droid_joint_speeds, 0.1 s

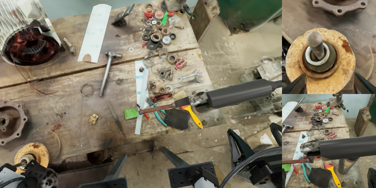R joints -43 58 102 -87 -35 -25, 189 -246 416, 83 0 -55, -2 -100 -3, 98. L joints 64 58 33 -21 11 13, 159 448 122, 48 52 -71, 73 -68 -1, 56. Camera 235 -4 757, 22 -4 -97, -16 -99 0

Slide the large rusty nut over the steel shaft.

[0.00, 0.00, 0.00, 0.00, 0.00, 0.00, 0.00, -1.12, 0.21, 0.21, -0.36, -0.13, -0.23, 0.43]
